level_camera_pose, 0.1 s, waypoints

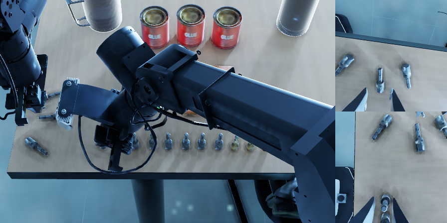R -112 657 351, -52 85 5, 9 0 100, 20. L -225 642 411, 0 100 1, -9 -1 100, 28. Camera 698, 0 86 52, 100 0 0
R472664338448585505509500600020 L444661353500600501491499600028

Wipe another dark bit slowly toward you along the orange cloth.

R473655338447585505508500600020 L445661353500600500491500600028
